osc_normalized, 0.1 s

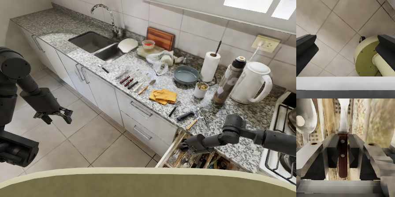R 448 -198 -113, 26 32 -91, 57 71 41, 12. L 466 411 124, -2 -1 -100, 2 -100 1, 78. Base. Camera 117 -1 688, 66 1 -75, 1 -100 0

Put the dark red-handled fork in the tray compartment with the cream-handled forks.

[0.001, -0.001, -0.006, 0.000, 0.000, 0.000, 0.37, 0.000, 0.000, 0.000, 0.000, 0.000, 0.000, -1.00, 0.000, 0.000, 0.000]
